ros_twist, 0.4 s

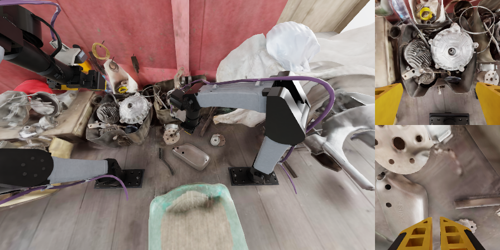R 215 -24 114, 3 5 -100, 83 -55 0, 5. L 272 356 349, 47 1 -88, 0 -100 -1, 93. Camera -81 -7 618, 54 0 -84, -2 -100 -1

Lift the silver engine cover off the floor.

right_twist: {linear: {x: 0.004, y: 0.015, z: -0.052}, angular: {x: -0.02, y: 0.03, z: 0.07}}
right_gripper: {position: 0.005}
left_twist: {linear: {x: 0.000, y: 0.000, z: 0.000}, angular: {x: 0.00, y: 0.00, z: 0.00}}
left_gripper: {position: 0.093}
